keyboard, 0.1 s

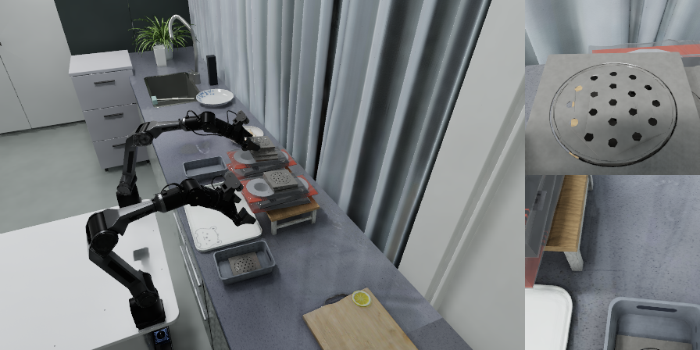R -59 757 848, 67 65 35, 46 0 -89, 104. L -41 761 1291, 78 57 28, 34 1 -94, 100. Camera 977, 0 59 81, 100 0 0

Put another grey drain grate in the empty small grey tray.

R> d5 r11 w10 l1 L> a8 r3 w3 j1 x14
